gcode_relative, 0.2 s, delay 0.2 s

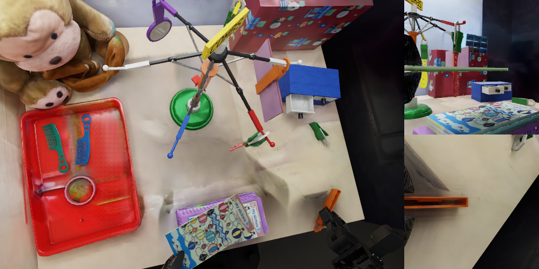R 125 -387 26, 44 -43 -79, -69 -72 1, 27. L 140 125 164, 73 -68 0, 0 0 -100, 6. Camera 325 142 731, 16 -19 -97, -15 -97 17

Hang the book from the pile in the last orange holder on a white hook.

T1 G91 G1 X0.1 Y0.7 Z0.1 A0.0 B0.0 C0.0 S0.0
T2 G91 G1 X0.0 Y0.0 Z0.0 A0.0 B0.0 C0.0 S0.0
